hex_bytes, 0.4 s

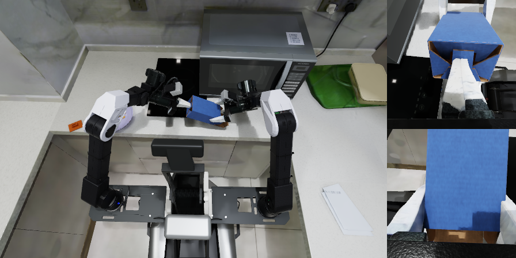R 70 766 523, -93 36 3, 3 0 100, 81. L -40 719 525, 88 48 3, 1 4 -100, 0. Camera 888, -2 87 49, 100 2 0

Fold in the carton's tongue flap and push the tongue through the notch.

8087F48128038007FC53B80D7FF5BF8077EA7E0DBE
